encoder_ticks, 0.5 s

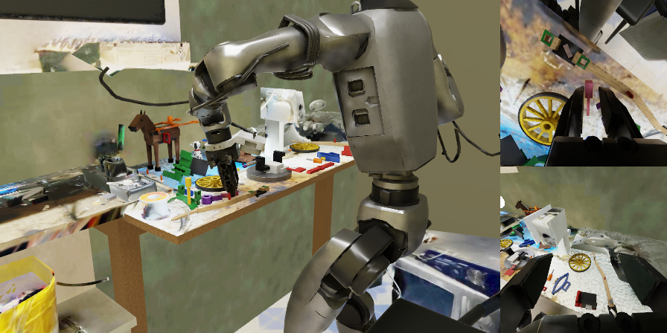R joints 13 -15 -72 -40 25 47 79, 164 -276 203, 90 36 -25, 37 -93 -3, 82. L joints -48 80 -64 -3 12 -29 -62, 181 197 20, -19 -13 -97, -59 81 1, 18. Camera -363 749 302, 64 -71 -29, -74 -67 0
2194,1881,1229,1597,2328,2578,2947,82,1498,2953,1316,2016,2182,1719,1343,18

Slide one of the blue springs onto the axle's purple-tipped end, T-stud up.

2194,1881,1229,1597,2328,2578,2947,82,1456,3001,1339,1978,2109,1710,1281,18
